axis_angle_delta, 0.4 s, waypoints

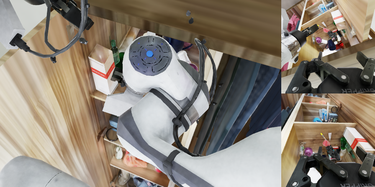R 332 112 220, 43 16 -89, 4 98 19, 88. L 316 240 468, 49 -20 -85, 56 82 13, 88. Camera -105 6 835, 56 13 -82, 22 -98 0

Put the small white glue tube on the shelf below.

right position: 8.1 1.8 -17.4; rotation: -0.84 -0.42 -0.34 18.0
left position: 0.0 0.0 0.0; rotation: 0.52 -0.45 -0.72 0.1
